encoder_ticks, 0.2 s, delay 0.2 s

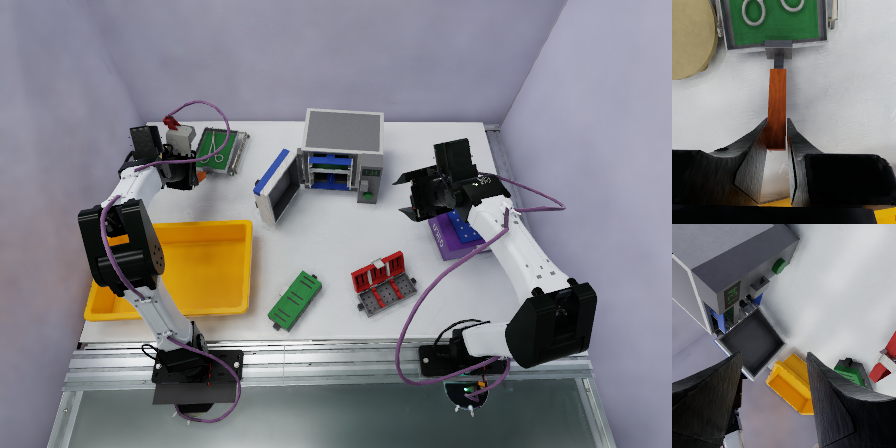R joints 13 77 67 -43 -6 88, 334 -172 202, 56 23 -80, -76 -23 -60, 58. L joints 13 107 77 -20 19 19, 467 366 93, 66 -18 -73, -24 -97 3, 16. Camera -168 7 956, 49 -2 -87, -3 -100 1
2193,2918,2813,1556,1985,3045,58,2196,3271,2930,1820,2263,2266,16

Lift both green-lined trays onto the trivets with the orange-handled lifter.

2193,2918,2813,1556,1985,3045,58,2173,3367,3161,1535,2177,2282,0
